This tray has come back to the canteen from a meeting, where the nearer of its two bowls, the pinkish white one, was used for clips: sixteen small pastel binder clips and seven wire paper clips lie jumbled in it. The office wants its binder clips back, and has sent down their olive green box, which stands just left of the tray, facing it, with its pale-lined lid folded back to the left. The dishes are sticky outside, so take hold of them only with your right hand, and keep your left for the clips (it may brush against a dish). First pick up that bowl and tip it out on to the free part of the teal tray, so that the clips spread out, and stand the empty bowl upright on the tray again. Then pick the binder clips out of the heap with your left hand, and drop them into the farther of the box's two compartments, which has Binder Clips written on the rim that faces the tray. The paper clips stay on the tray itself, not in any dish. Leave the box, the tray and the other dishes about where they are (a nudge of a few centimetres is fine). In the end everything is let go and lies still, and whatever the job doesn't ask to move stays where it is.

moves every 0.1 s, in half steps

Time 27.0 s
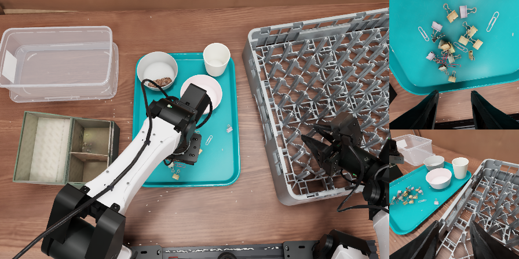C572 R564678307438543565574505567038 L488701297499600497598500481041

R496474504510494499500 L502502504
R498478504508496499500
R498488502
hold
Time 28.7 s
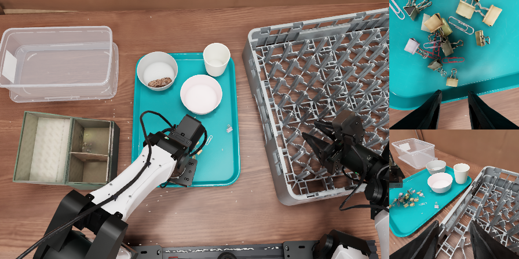C572 R564675308436540566572502569038 L486716288501600500596499472034

L486532481496506502500
L482532481494504504500
L480530481494504504500
L478530482494504504500
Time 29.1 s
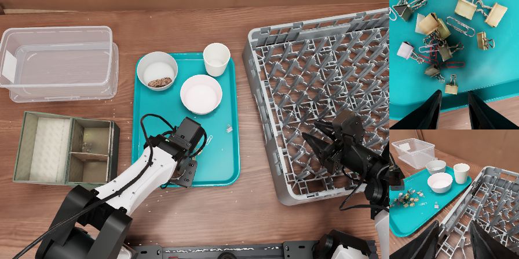C572 R564675308436540566572502569038 L486720288501600500596499472034

L478526482494504504500
L483524485494504504500
L485520493494504504500
L485518493494504504500
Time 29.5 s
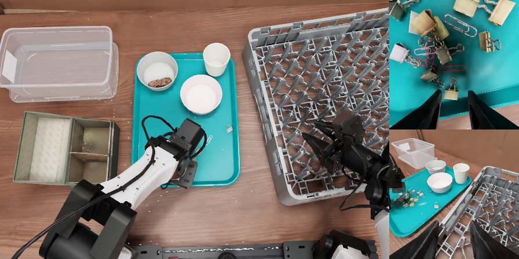C572 R564675308436540566572502569038 L486722287501600499596499470034

L485512493496502504500
L488506495
L488504495
L488504495
L488504495
L490504495
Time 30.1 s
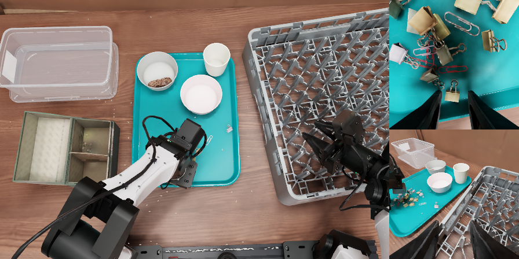C572 R564675308436540566572502569038 L485723288500600499595500470034

L490504495
L491504493
L494502494
hold
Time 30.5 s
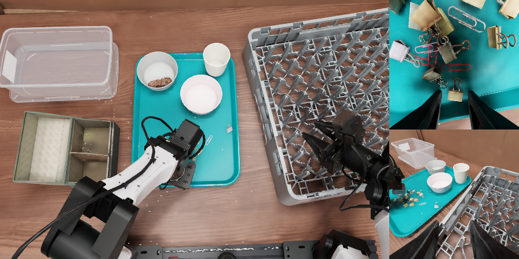C572 R564675308436540566573502569038 L484723287499600498595500470034

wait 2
L500500498500500500495
L500500498500500500495
L498500498500500500493
L498500498500500500493
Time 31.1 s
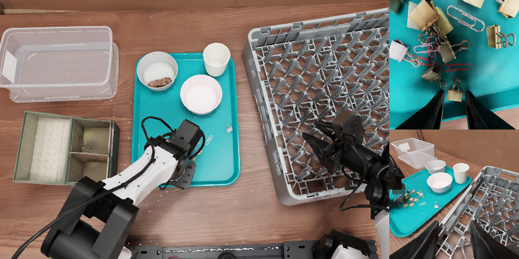C572 R564675308436540566573502569038 L485723287500600498595500470026

L498500498500500500493
L498500500500500500493
L498500500500500502493
L498500500500500502493
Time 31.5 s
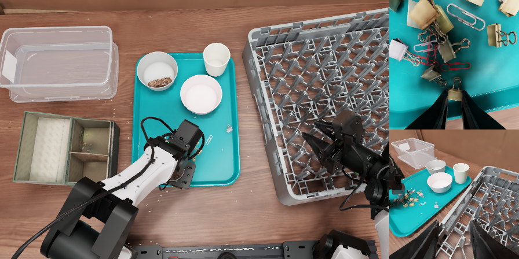C572 R564675308436540566573502569038 L484724287500600498595499470017

L498500500500500502493
L500500502500500500495
L500500502500500500495
L502482506500500500507
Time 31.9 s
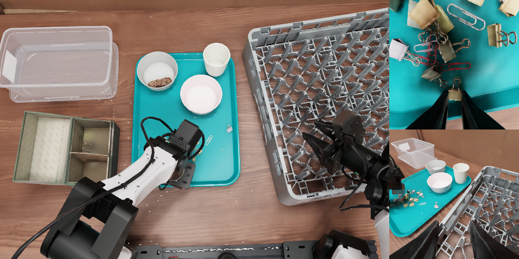C572 R564675308436540566573502569038 L484724287500600498595500470017

L505466510
L507448513
L516436521506500496500
L522430528509500491500
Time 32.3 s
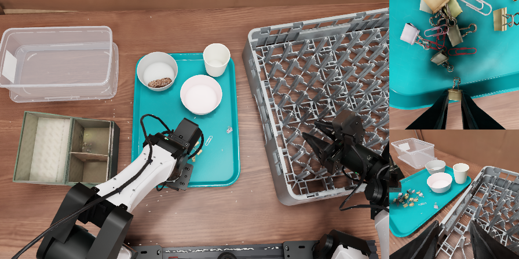C572 R564675308436540566573502569038 L482718285495600494595503469017

L524428530511500489500
L524446526511500489500
L522462524509500491500
L520476520507500491500
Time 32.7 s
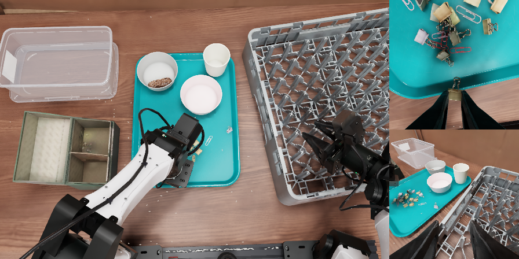C572 R564675308436540566573502569038 L483713286496600496595502469017

L520478520505500492500
L520480519505500492500
L522480520505500492500
L517484515506500494500
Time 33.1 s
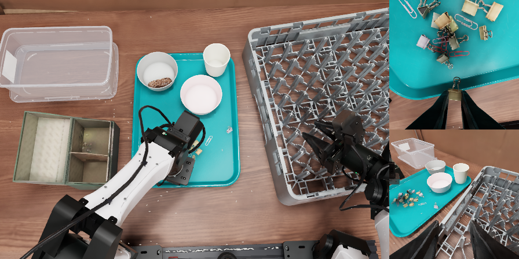C572 R564675308436540566573502569038 L484712288497600498595502469017

L513490507
L508494501
L506496500
L504496500
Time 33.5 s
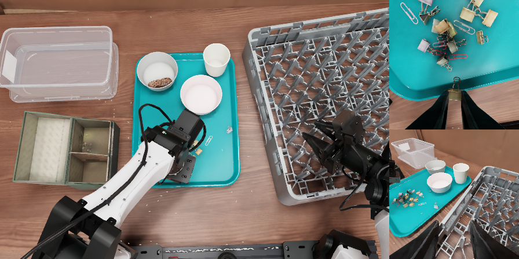C572 R564675308436540566573502569038 L484711289498600499595501469017

hold
hold
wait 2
L484494505
L471490512500498500500
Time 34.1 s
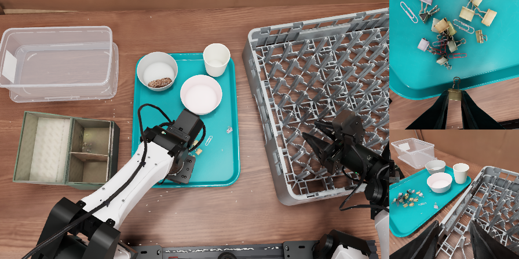C572 R564675308436540566573502569038 L484710288499600498595501470017

L448480522500496498500
L432474529
L424472532502500500500
L450482524
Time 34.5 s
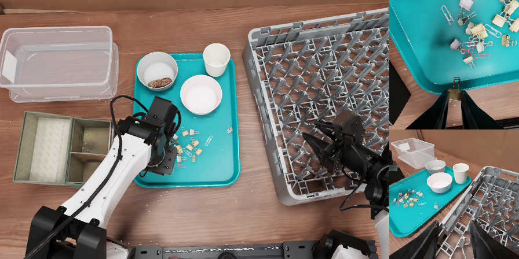C572 R564675308436540566573502569038 L473706293499600498597500476017

L450482524502506500500
L440480525
L424474530500502500500
L444480525
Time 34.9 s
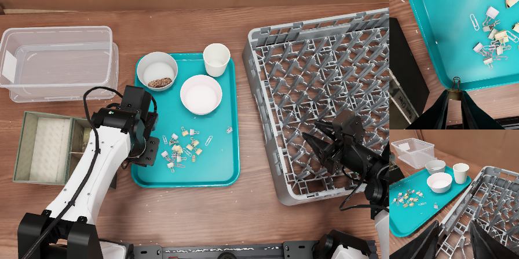C572 R564675308436540566573502569038 L463702297500600499598500479017

L444484523500504500500
L436486525
L422486528496502500500
L442496523496504500500
